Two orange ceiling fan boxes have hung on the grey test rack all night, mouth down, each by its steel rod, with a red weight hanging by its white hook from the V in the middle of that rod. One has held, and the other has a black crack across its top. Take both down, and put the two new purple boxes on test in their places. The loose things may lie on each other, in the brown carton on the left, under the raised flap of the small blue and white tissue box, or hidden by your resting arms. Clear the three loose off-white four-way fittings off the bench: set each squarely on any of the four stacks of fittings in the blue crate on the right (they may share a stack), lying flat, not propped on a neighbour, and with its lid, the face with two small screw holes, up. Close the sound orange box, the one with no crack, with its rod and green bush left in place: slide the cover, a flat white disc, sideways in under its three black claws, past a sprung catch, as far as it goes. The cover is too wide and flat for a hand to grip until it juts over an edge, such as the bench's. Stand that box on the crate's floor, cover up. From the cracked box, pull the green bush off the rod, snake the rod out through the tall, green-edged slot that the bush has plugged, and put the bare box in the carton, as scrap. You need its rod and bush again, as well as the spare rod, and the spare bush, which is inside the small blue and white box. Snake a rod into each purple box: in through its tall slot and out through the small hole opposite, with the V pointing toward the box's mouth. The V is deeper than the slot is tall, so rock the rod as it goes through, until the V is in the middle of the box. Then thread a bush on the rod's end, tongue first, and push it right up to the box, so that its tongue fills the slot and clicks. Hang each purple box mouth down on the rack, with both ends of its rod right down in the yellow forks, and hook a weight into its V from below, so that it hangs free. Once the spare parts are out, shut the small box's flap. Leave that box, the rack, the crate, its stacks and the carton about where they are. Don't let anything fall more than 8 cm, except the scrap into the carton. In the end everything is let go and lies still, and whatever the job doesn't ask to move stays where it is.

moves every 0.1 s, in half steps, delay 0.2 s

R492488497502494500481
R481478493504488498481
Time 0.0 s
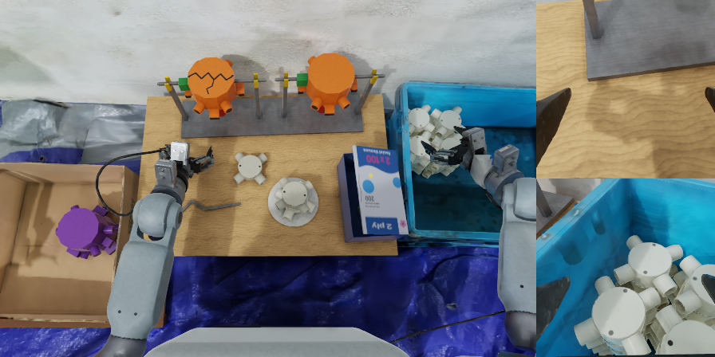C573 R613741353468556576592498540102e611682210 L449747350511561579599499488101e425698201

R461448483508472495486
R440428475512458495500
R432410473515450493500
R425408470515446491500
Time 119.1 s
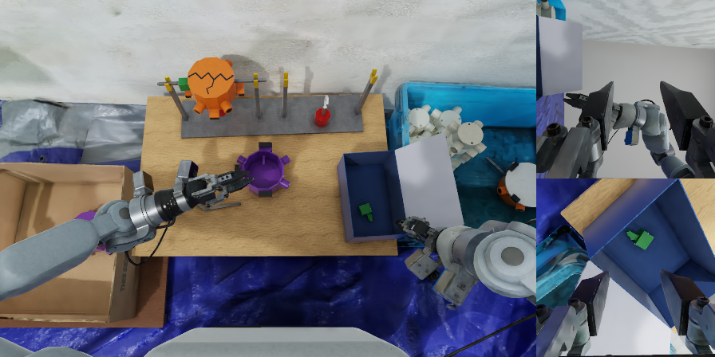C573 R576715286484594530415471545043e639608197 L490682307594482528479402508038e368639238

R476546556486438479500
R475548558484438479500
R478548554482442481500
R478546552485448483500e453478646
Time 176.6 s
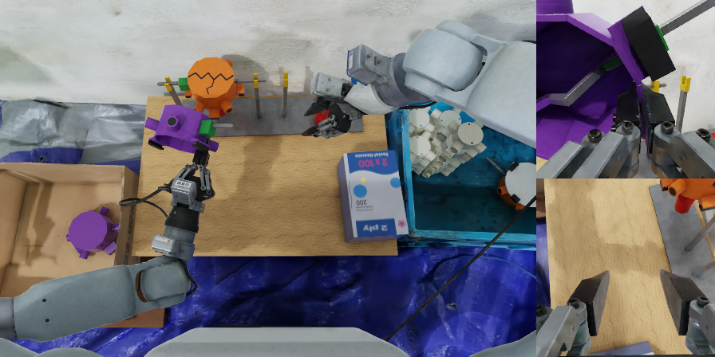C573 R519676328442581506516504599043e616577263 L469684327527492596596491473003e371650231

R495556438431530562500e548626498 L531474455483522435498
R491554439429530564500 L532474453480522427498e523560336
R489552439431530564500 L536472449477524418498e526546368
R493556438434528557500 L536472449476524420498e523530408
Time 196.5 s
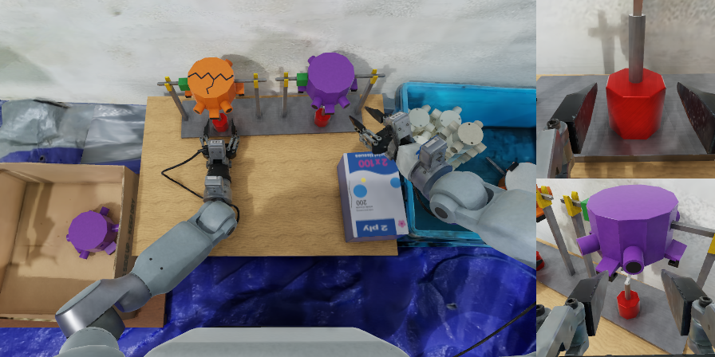C573 R552705351452538579585499553045e638618240 L467746368500512599600499500064e414693234

L499490440
L502488424
L500484420
L478466422492502501474
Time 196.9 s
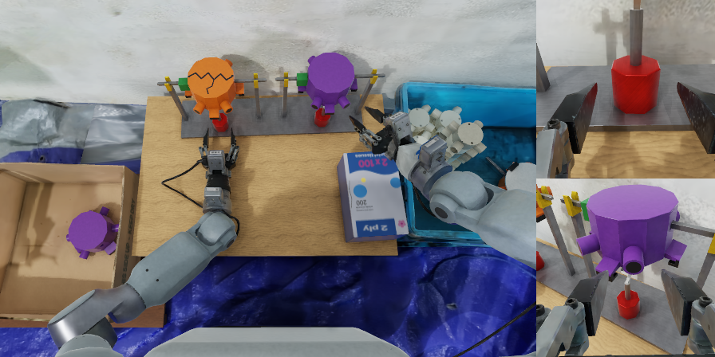C573 R552705351452538579585499553045e638618240 L467746359500512599600499500064e409692228

L456448423486504501474
L437422435484506501481e393422440
L431414439480508500495e389402447
L425414440480508500500
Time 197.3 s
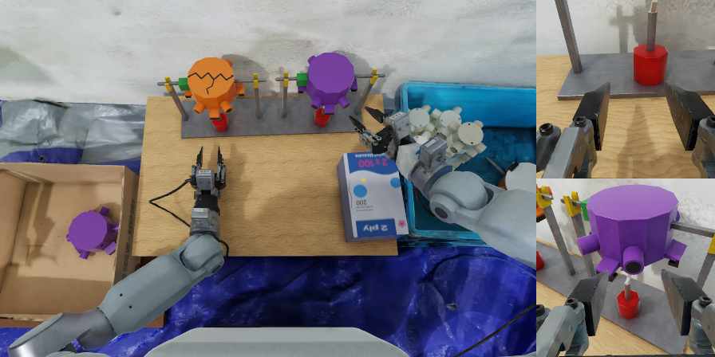C573 R552705351452538579585499553045e638618240 L460740343501520598600501499042e395684218

L427418442480508502500
L425434436478510504500
L418440432476510504500
L412458427474510504500
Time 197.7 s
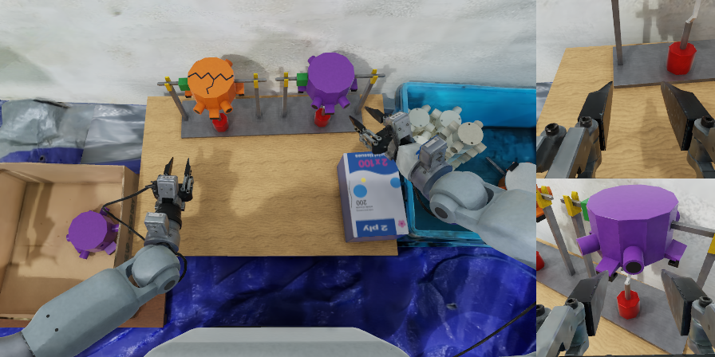C573 R552705351452538579585499553045e638618240 L442727331505537593600502494039e374658212

L412470427474512504500
L408490425472510506500
L406502425472510506500
L406518423472510506500
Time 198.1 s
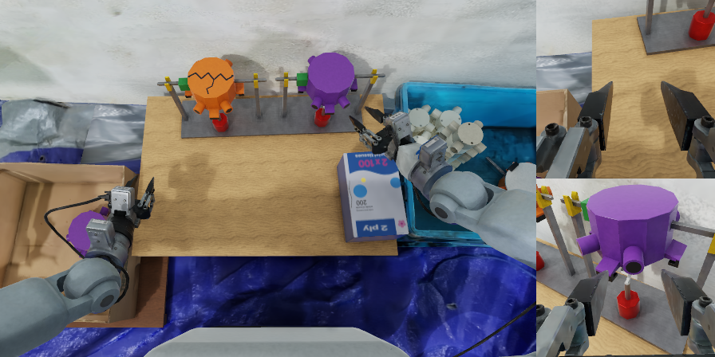C573 R552705351452538579585499553045e638618240 L425721318509552585599502488039e362621216

L400528426473510508500
L396542426472508506500
L392550428472508506500
L396562432475506508500
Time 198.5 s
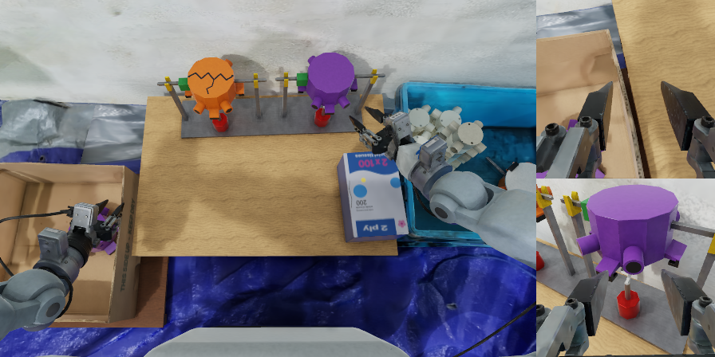C573 R552705351452538579585499553045e638618240 L405725300514570570598501480039e366589227

L403566440477506508500
L415572443478506506500
L418574448480506506500
L422580450480506506500
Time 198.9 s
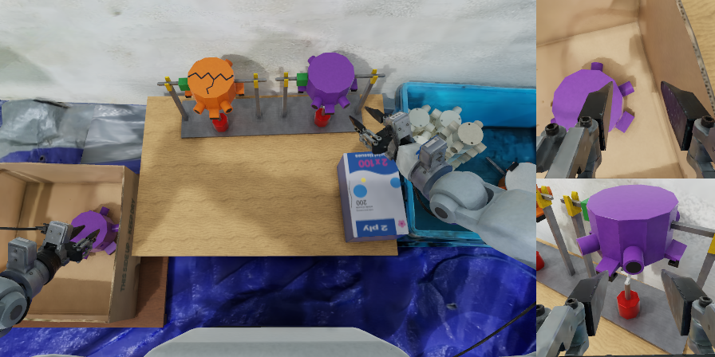C573 R552705351452538579585499553045e638618240 L389736288515581557597500475039e368586229

L420584454482504505500
L424578458484504505500
L431572461484504505500
L448548478490504505500
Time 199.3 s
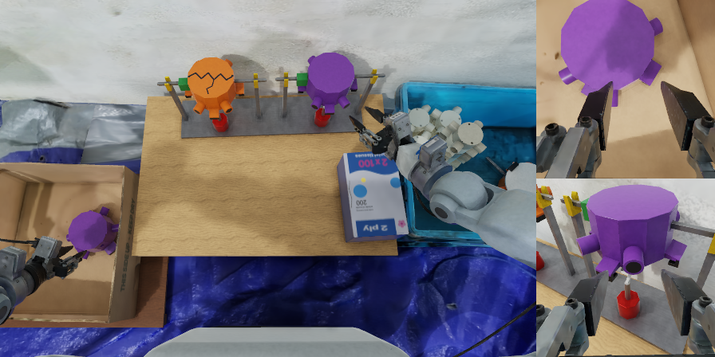C573 R552705351452538579585499553045e638618240 L372754275515590542595498470039e364598226

L465530489494502502500
L482512497
L492502503
L500498506
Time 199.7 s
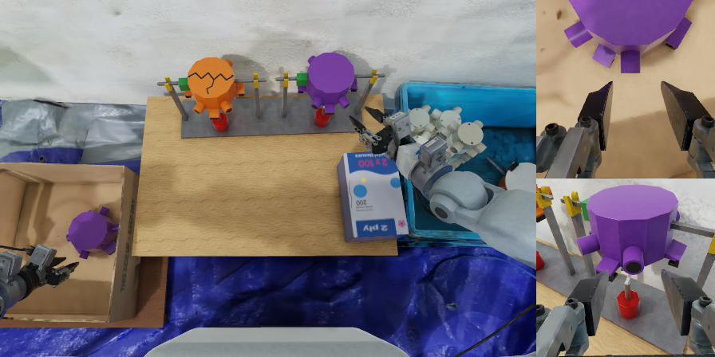C573 R552705351452538579585499553045e638618240 L364764270514593535595498468039e362607222

L500498504
L500498504
L502498504
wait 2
L502508506
L503516510
L503536516
L504548524
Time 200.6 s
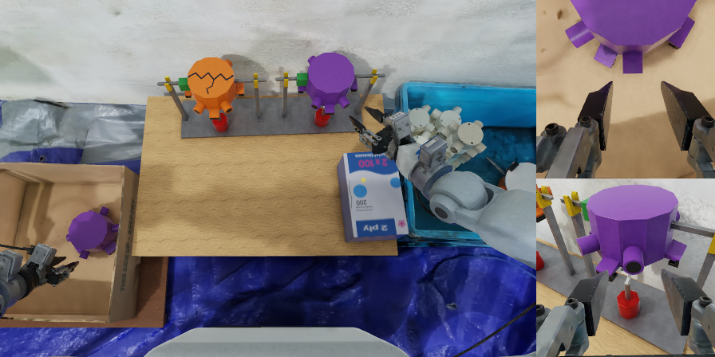C573 R552705351452538579585499553045e638618240 L364765270514593535595498468039e362609221

L504550526
L500546528
L500540524
L502536520
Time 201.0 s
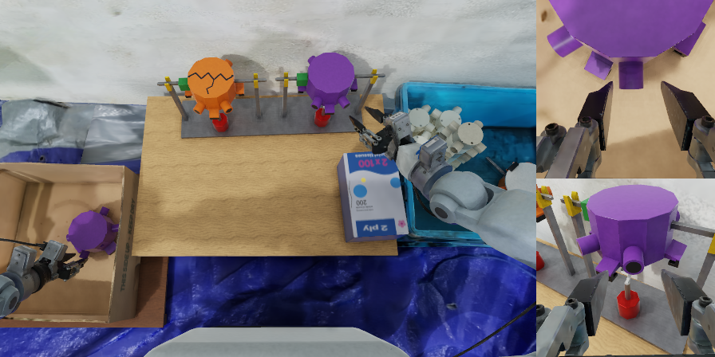C573 R552705351452538579585499553045e638618240 L365774274514593534595498468039e362620215

L499528516
L499522510
L496510506502498502461
L496504502502498500461
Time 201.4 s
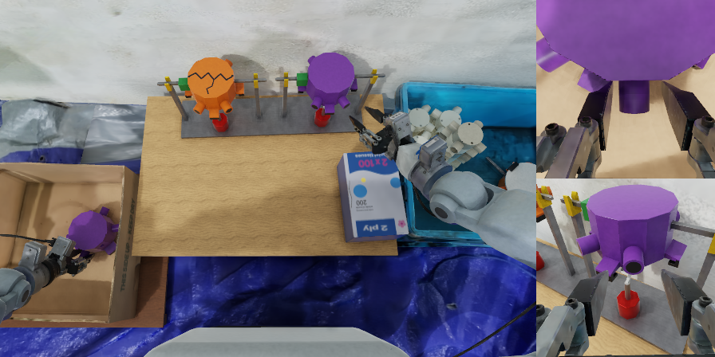C573 R552705351452538579585499553045e638618240 L366781277514593535595498468039e363630212

L500500500500500500473
L500502500500500500478
L500502500500500500478
L500500500500500500478
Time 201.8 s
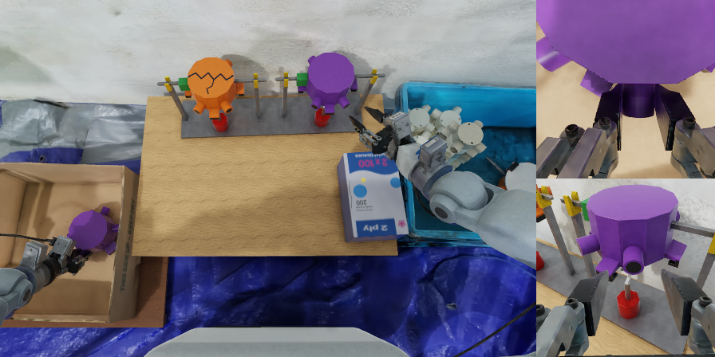C573 R552705351452538579585499553045e638618240 L366782278513593535595499468023e363631212

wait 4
L500492500
L500484500
L500468500
L502460500
L504444500
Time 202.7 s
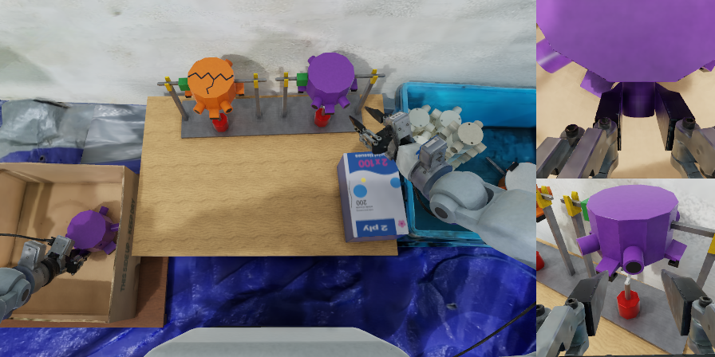C573 R552705351452538579585499553045e638618240 L365780278513593535595499468023e363628213

L506434498
L506424498
L508422495
L507422493
